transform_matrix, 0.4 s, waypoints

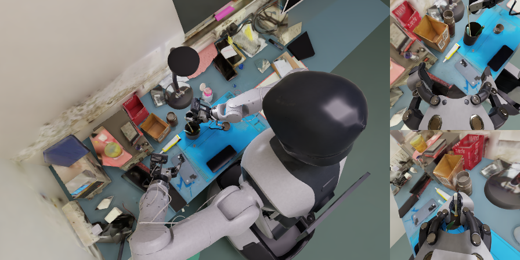R 437 108 159, 56 72 -41, 68 -68 -27, 7. L 317 320 207, 55 -56 -62, -71 -70 0, 120. Camera 113 308 1296, 21 -16 -96, -62 -78 -1
right matrix: 0.476 0.679 0.559 0.437 0.129 -0.683 0.719 0.108 0.870 -0.270 -0.413 0.159; gripper: 0.007
left matrix: 0.435 -0.711 0.553 0.317 -0.440 -0.703 -0.558 0.320 0.785 -0.001 -0.619 0.207; gripper: 0.120

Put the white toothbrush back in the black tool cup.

right matrix: 0.477 0.678 0.560 0.438 0.127 -0.683 0.719 0.108 0.870 -0.272 -0.412 0.148; gripper: 0.000
left matrix: 0.434 -0.711 0.553 0.317 -0.441 -0.703 -0.557 0.320 0.785 -0.002 -0.619 0.207; gripper: 0.121
